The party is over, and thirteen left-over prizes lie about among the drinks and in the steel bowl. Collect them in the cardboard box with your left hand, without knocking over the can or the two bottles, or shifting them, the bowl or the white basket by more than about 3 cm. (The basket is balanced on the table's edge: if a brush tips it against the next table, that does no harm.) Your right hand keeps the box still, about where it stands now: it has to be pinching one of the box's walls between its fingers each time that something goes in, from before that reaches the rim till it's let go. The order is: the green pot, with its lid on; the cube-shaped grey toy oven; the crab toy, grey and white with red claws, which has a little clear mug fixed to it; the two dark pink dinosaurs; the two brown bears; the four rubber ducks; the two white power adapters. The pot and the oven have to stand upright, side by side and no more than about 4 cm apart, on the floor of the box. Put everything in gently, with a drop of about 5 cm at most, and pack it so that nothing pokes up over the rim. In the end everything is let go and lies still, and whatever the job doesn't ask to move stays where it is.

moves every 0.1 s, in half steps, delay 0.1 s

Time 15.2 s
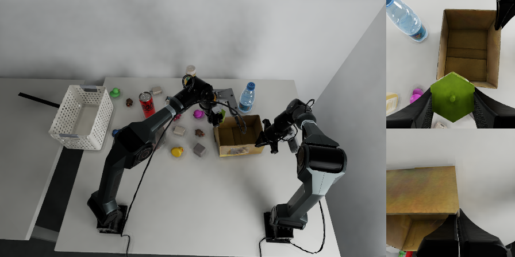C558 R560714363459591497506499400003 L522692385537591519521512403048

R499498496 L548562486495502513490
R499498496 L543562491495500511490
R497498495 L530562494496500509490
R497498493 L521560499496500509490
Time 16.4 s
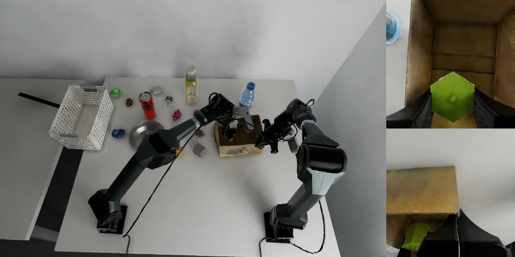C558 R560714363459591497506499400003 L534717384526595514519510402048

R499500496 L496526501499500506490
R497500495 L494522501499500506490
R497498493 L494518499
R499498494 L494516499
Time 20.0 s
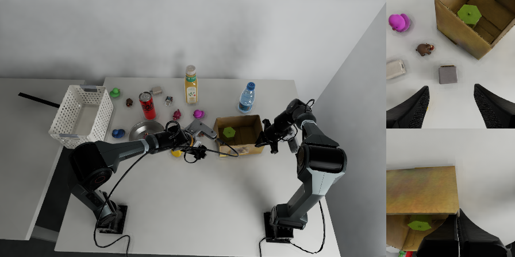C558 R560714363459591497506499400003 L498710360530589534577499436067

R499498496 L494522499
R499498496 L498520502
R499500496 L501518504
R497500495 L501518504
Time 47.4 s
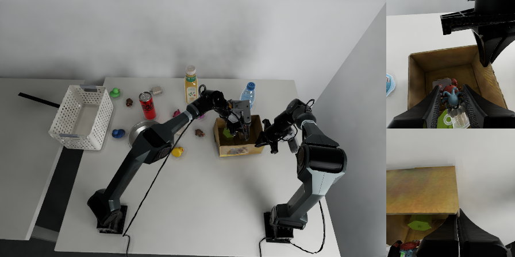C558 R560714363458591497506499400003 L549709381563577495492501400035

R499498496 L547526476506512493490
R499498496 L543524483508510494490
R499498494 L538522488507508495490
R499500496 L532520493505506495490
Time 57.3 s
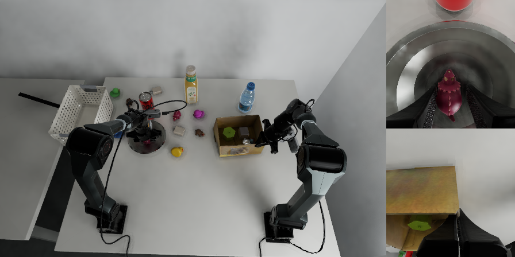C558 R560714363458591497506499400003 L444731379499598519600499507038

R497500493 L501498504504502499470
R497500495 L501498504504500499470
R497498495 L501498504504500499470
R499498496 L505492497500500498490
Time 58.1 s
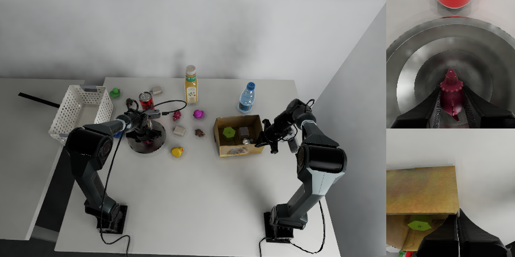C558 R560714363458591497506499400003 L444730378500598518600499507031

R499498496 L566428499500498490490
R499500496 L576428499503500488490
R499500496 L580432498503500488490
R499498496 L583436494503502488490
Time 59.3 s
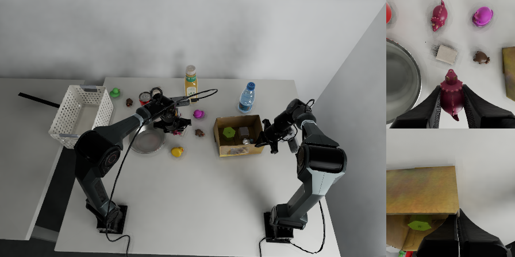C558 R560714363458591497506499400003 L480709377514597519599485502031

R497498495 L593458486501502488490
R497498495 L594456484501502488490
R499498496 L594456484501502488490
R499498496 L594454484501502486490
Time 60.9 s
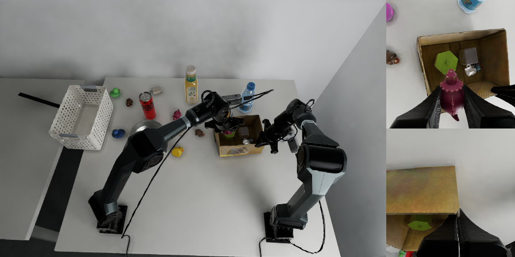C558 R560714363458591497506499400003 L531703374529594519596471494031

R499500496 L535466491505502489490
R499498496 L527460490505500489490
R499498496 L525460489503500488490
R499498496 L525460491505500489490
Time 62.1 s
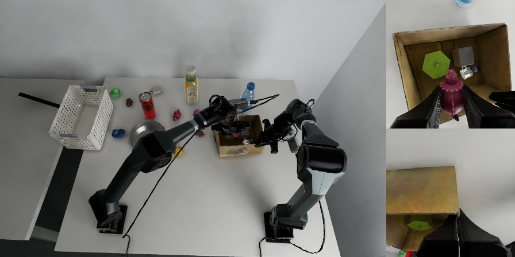C558 R560714363458591497506499400003 L537708374530594518596471493031

R499498496 L512450492505500489490
R499498496 L509458496504500491490
R499498496 L504474499
R499500496 L500490498
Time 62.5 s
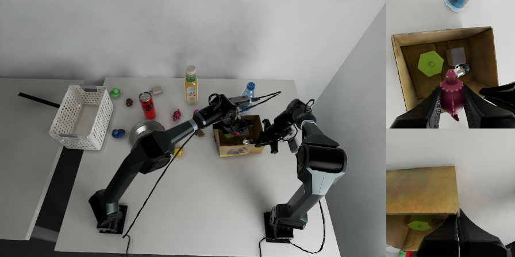C558 R560714363458591497506499400003 L538703374533592520594467493031

R499498496
R499498496
R499498496 L500504500
R497498495 L500506500
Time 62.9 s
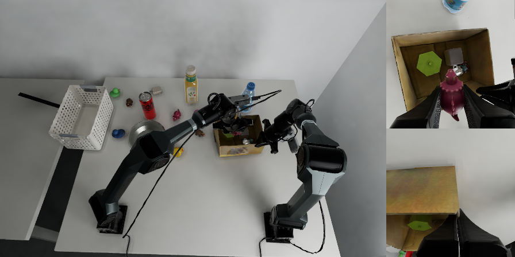C558 R560714363458591497506499400003 L539701373534592521594467493031

R497498495 L500504500
R499500496 L500504500
R499500496 L500504502
R499498494 L500504500
R499498496
R499500496 L500504500
R497500493
R497498493
R499498496
R499500496
R499500496
R497498495
R497498495 L503520507502500502490
R499498496 L508536512503500505490
R499500496 L511552513505500507490
R499500494 L515560514506500510490
R499498496 L518554510506502508490
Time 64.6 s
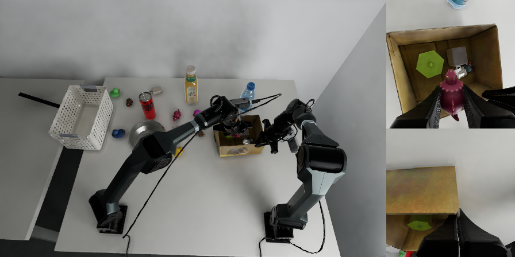C558 R560714363458591497506499400003 L539708374531593520595470493031

R499500496 L521544509505502505490
R499500496 L515534505505502503490
R497498495 L511528505505500503490
R499500496 L505522503505500505490
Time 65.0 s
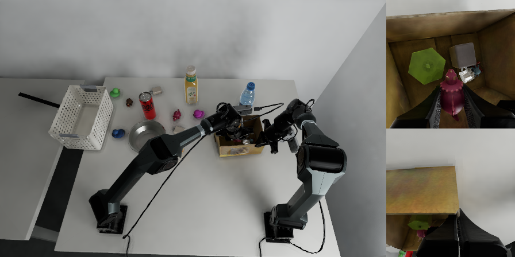C558 R560714363458591497506499400003 L541717374528594520596473492031

R499500496 L502522500505500507490
R499498496 L500518502503500505490
R497500495 L500508502
R497498495 L499500504503500503514
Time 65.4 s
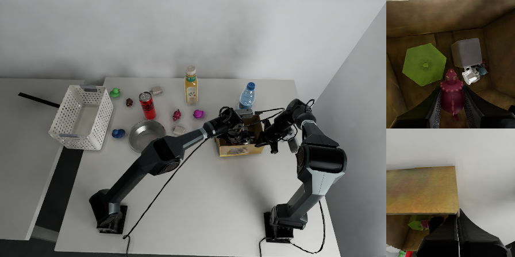C558 R560714363458591497506499400003 L542721373525595520597476492031

R499498496 L499498506503500503511
R499500496 L497496505504500501508
R499498496 L495496505
R499498496 L495496505
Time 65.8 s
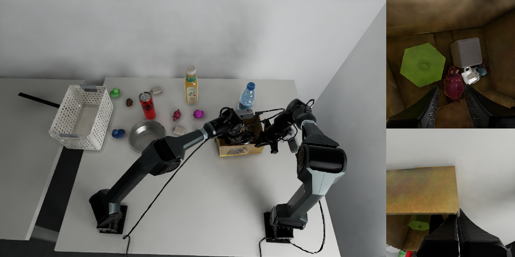C558 R560714363458591497506499400003 L542722373525595520597476492041

R499500496 L497492505
R499498496 L492484500503502503500
R499498496 L486480497501504504500
R499498496 L476470490500508508500
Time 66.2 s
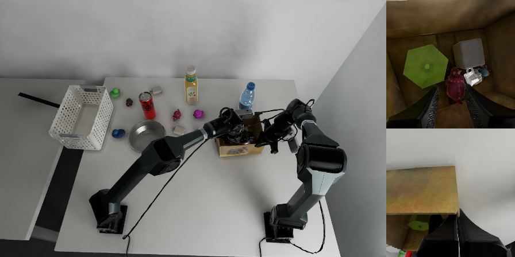C558 R560714363458591497506499400003 L541722373524595521597477492041

R499500496 L462464487499510514500
R499500496 L454450494501512515500
R497498495 L448438503503514513500
R497498495 L442434520504514509500
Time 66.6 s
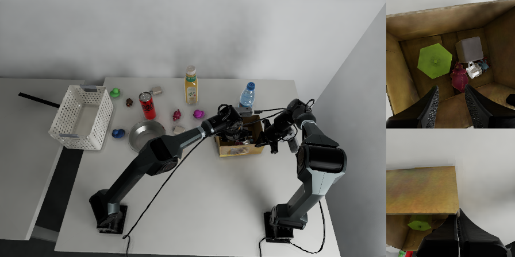C558 R560714363458591497506499400003 L537715372521596520597482487041

R499498494 L437438533505514507500
R499500496 L431458552505514505500
R499498496 L429476560503514503500
R497498495 L426496557503514505500
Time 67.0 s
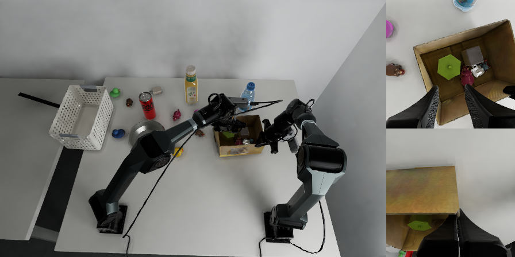C558 R560714363458591497506499400003 L530705376521595523596484479041

R499500494 L426508553501514504500
R499498494 L425516551501512506518
R499500496 L425520549501512506518
R497498495 L425524549501512506510
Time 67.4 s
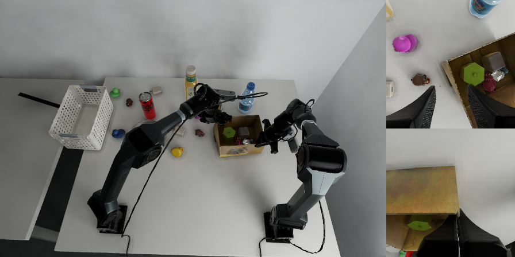C558 R560714363458591497506499400003 L516705386519596522595488471053

R497500495 L428524547501512506500
R499500496 L428526547501512506500
R499498496 L426526545501510506500
R499498496 L424528544501510506500
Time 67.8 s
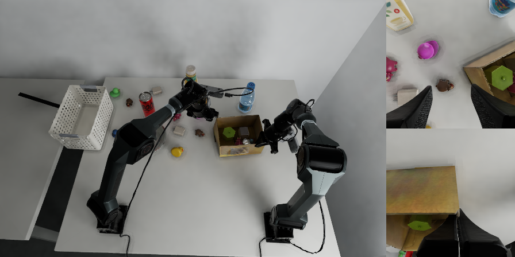C558 R560714363458591497506499400003 L506707393517596522594491466058

R499500494 L424528544501510506500
R499500494 L425528542501510506500
R499498496 L430528539501508504500
R497498495 L451522528500506502500
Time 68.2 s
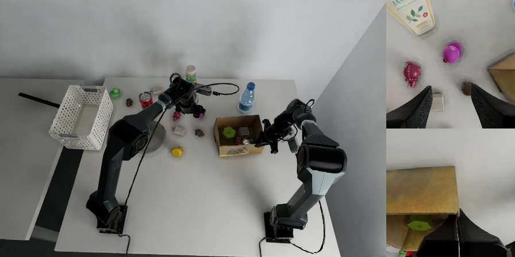C558 R560714363458591497506499400003 L492711401514596523592496461058

R497500495 L460520524500506502500
R499500496 L463518520
R499498496 L465518519500504502500
R499498496 L470518514
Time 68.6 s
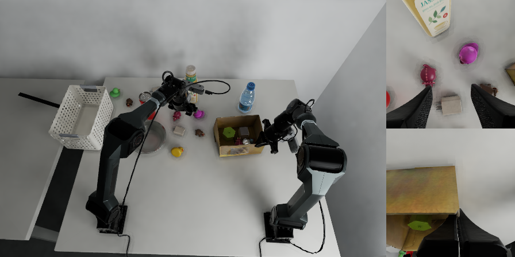C558 R560714363458591497506499400003 L485713405513596523591498458058

R499498496 L475516513
R499500496 L479514510498502500500
R497500495 L482514508
R499498496 L482514508498502500500
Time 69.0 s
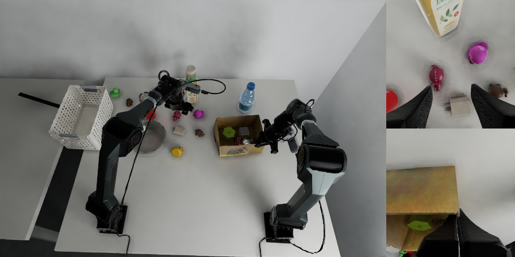C558 R560714363458591497506499400003 L481714407512596524590499457058

R499500496 L482514508
R499500496 L482514508496502501500
R499500496 L487514505
R499498496 L491514502
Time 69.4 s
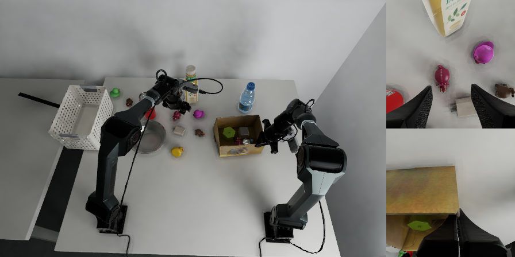C558 R560714363458591497506499400003 L478714408512596524590500456058

R499498496 L496514499
R497498495 L498514500
R497498495 L498514500
R499498496 L498514500
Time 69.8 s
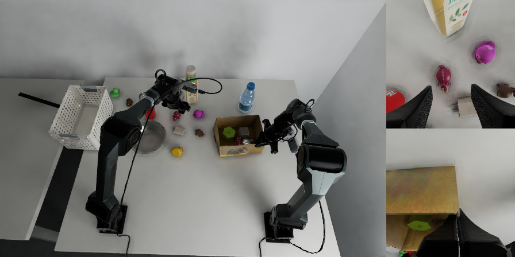C558 R560714363458591497506499400003 L478714409512596524589501455058

R499498496 L498512500
R499498496 L498510498
R499500496 L498506498
R499500496
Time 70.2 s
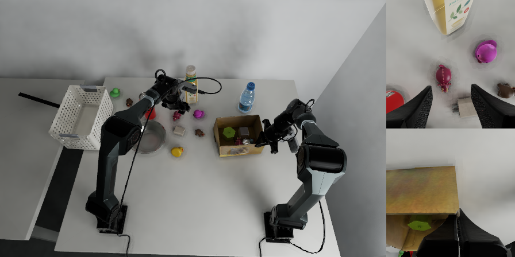C558 R560714363458591497506499400003 L477716409512597523589499455058

R497498495
R499498496
R499500496
R499500494
R499498496
R499500496
R497500493
R497498495
R499498496
R499498496
R499500496
R497500495
R499498496
R499500496
R499500496
R499498496
R499498496 L503510515505498497500
R499498496 L506520530510498494500
R497500493 L502536535509498496500
R497498495 L500546535507498497500
R499498496 L498548526
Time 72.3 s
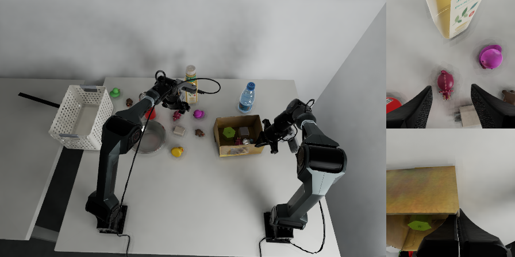C558 R560714363458591497506499400003 L477718411513596525590499456058

R499498496 L499544522504498499500
R499500496 L502536519
R499498496 L502532517
R499498496 L503526513502498498500
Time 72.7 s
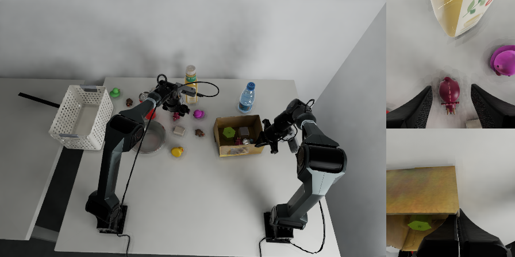C558 R560714363458591497506499400003 L477727414513596525590499457058

R497500493 L502522511
R497500493 L502514509
R499498496 L502504511
R499500496 L502500509504498499460
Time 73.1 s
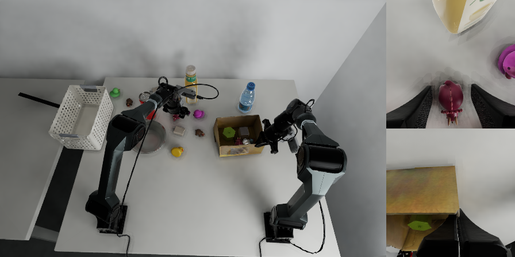C558 R560714363458591497506499400003 L476731414512596524591499457058

R499500494 L503498507504498499460
R499498496 L505496507504498499460
R497498495 L505496507504500499470
R497500495 L503496507504500499470
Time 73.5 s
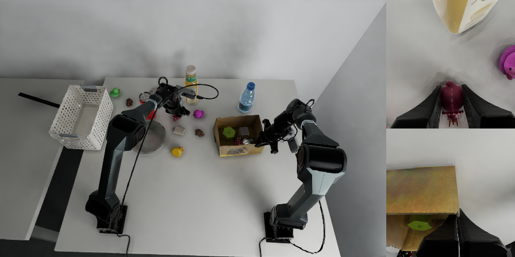C558 R560714363458591497506499400003 L476732414512596524591499458031

R499500496 L503496507504500499470
R499498496 L506492501501502496490
R499498496 L510488494499506496490
R499500496 L519476482497514495490
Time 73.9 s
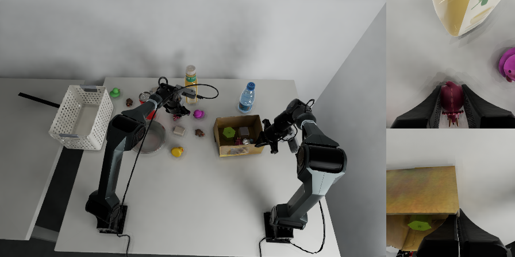C558 R560714363458591497506499400003 L477732415513596525591499458031

R499500496 L527464469495522493490
R497498495 L542448458497530493490
R497498495 L553436455500536492490
R499498496 L567432450502538492490
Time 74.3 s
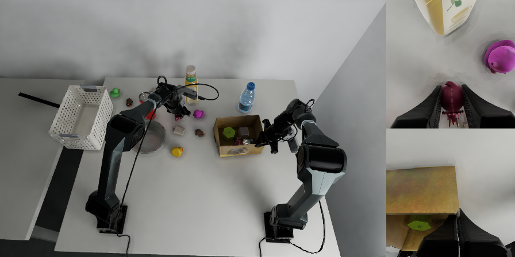C558 R560714363458591497506499400003 L480728412518596522586496449031

R499500496 L574434447504538493490
R499498496 L576436445504536491490
R499498496 L574438445504536491490
R499498496 L574438445502536490490
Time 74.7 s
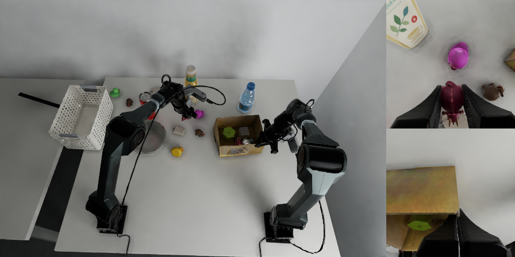C558 R560714363458591497506499400003 L490720406525595520574495433031

R499498496 L574440445502534490490
R499498496 L576438445505534489490
R497500495 L578434446507534487490
R497500495 L578436446507534487490
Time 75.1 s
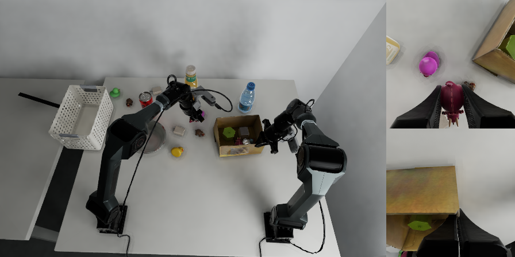C558 R560714363458591497506499400003 L501713398531594517561494421031

R499500496 L572440446507534489490
R499500496 L557450457504526491490
R499498496 L550458462504524491490
R499498496 L546462467504520493490
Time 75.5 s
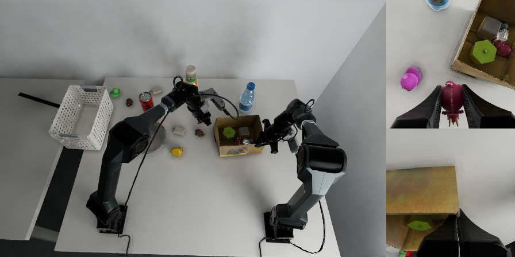C558 R560714363458591497506499400003 L510708392536592514548495412031

R499500494 L544466469504520493490
R499500496 L542468470502518492490
R499500496 L535474473502514492490
R497498495 L530476478500512492490
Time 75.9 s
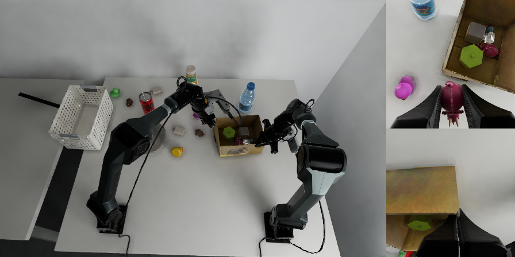C558 R560714363458591497506499400003 L514705389538591513540496408031

R497498495 L529478480499510494490
R499498496 L529478480499510494490
R499498496 L532480478499512494490
R499498496 L530486478499512494490
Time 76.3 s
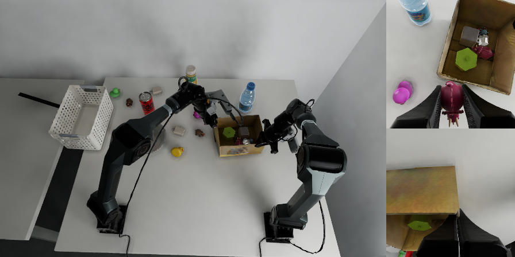C558 R560714363458591497506499400003 L516703388540591513537497407031

R499500494 L524490483499510494490
R499498496 L520492486497506493490
R499498496 L517492487497504495490
R497498495 L517492487497504495490
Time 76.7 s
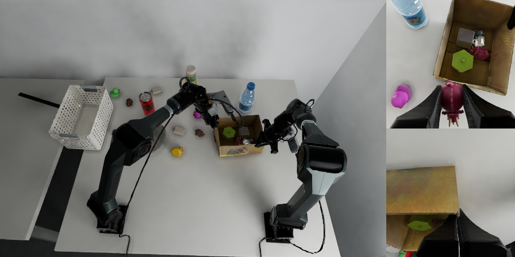C558 R560714363458591497506499400003 L518703386540591512533497406031

R497500495 L517492489497504495490
R499500494 L512492491
R499498496 L508494494
R499500496 L503496495
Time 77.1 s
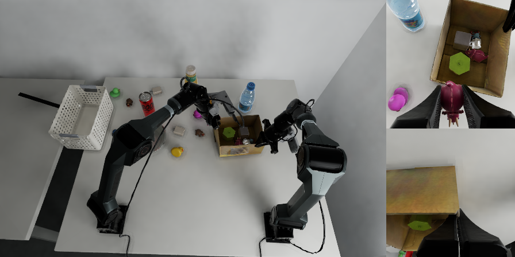C558 R560714363458591497506499400003 L520702386542590511532496405031

R497500495 L502498498
R499498496
R499498496
R499500496
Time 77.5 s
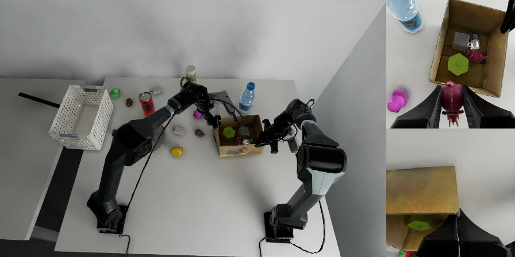C558 R560714363458591497506499400003 L520702385542590510532496405031

R499500496
R499498496
R499498496
R499500496
R497500495
R499498496
R499498496
R499500496
R497498495
R497498495
R499500494
R499500496
R499498496
R499498496 L516500491500504498490
R499500496 L531498480501508496490
R499500494 L553498467501512494490
R497498495 L567498460502516492490
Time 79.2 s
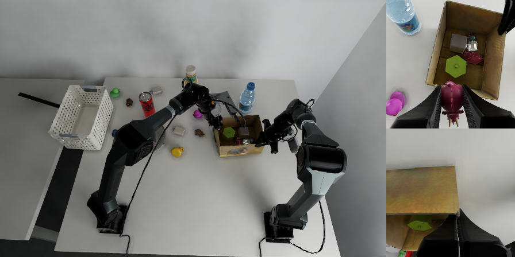C558 R560714363458591497506499400003 L523702383543590509530495405031

R497498495 L570504461502518492490
R499500496 L570508464504518491490
R499500496 L556520472501518494490
R499498496 L543530475501516496490
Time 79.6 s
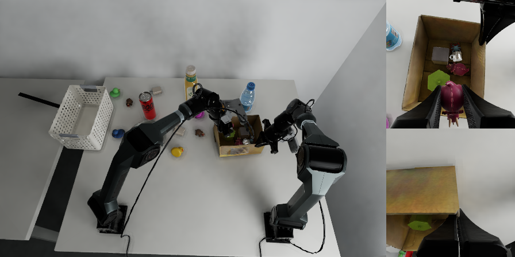C558 R560714363458591497506499400003 L534704377547588504519494402031

R499498496 L529536482501514496490
R499500496 L518540484500512498490
R499500494 L511540488500512498490
R497498495 L508540492500510500490
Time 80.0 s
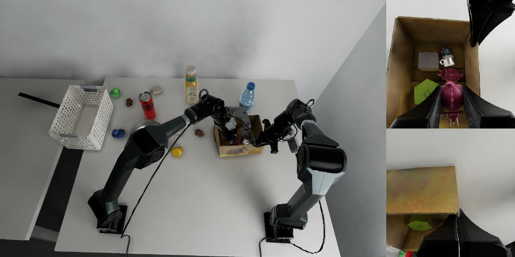C558 R560714363458591497506499400003 L538710373547588500511494401031

R497498495 L505534495500508500490
R499498496 L505528497500506500490
R499500496 L505522497500506500490
R499500494 L504518499
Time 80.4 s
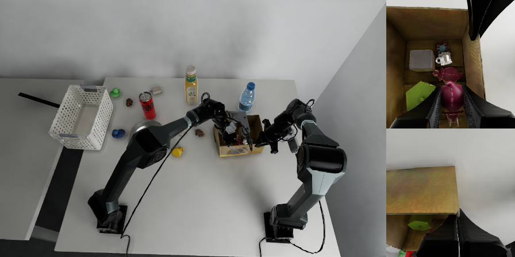C558 R560714363458591497506499400003 L538715372547588497507494400031

R499500496 L502508498500502500514
R499500496 L502502498500500498511
R497498495 L502496498500500498509
R497498495 L502496498
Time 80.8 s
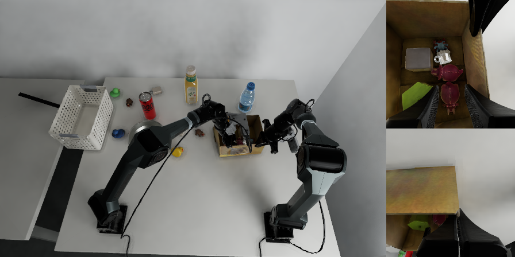C558 R560714363458591497506499400003 L538718372546589496505493400041

R499498496 L502496498
R499498496 L502496498
R499498496 L495488495500504500500
R499500496 L489482493500508502500
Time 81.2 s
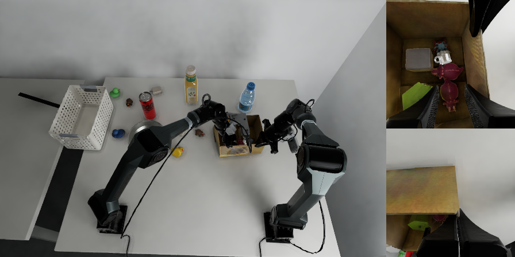C558 R560714363458591497506499400003 L538718372546589496505493400041

R499498496 L478466497502514502500
R499498496 L471450500504518501500
R499500496 L457434509509522498500
R499500496 L445426516511524498500
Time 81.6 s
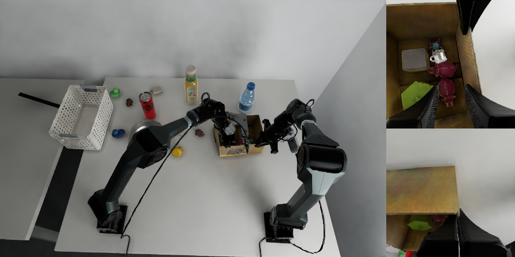C558 R560714363458591497506499400003 L537716371544589493498494400041

R499500496 L428436527513526499500
R499500496 L418452529512526501500
R499498496 L413480532511528505516
R499498496 L412500533511530507516
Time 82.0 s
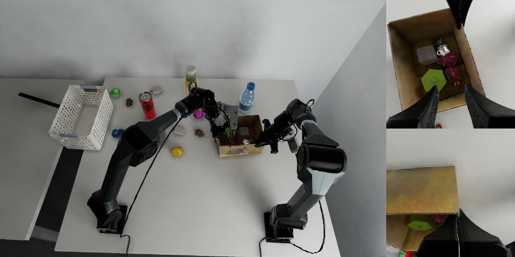C558 R560714363458591497506499400003 L529705375546589494484502401041

R499498496 L414518534510530509509
R499500496 L414530534508530510500
R499500496 L418536535508528510500
R499498496 L423536532508526510500
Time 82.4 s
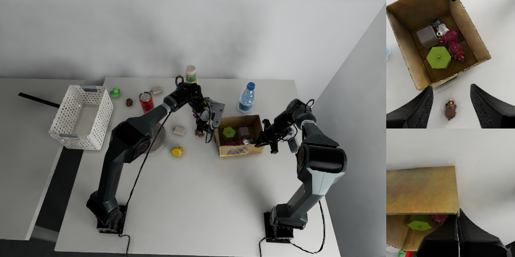C558 R560714363458591497506499400003 L515706382542590494466509406056

R499498496 L442528520504518509500
R499500496 L451526518505516507500
R499498496 L455526517503514507500
R499498496 L455526517503514507500
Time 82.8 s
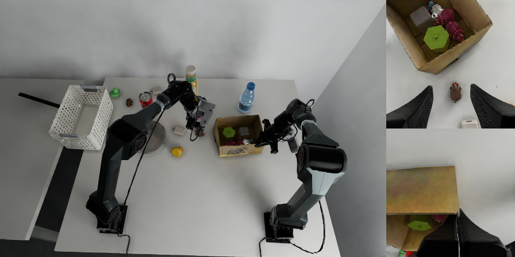C558 R560714363458591497506499400003 L507710387540592494456513411056

R497500495 L460526515503512507500
R499498496 L465524510499508506500
R499498496 L470524507499506506500
R497500495 L472526506497504505500
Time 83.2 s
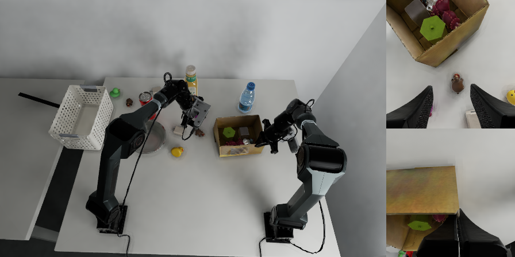C558 R560714363458591497506499400003 L503711390539592495450516415056

R497500495 L472528504497504505500
R499498496 L472528506496504507500
R499500496 L472528504496506507500
R499500496 L475526503494504507500
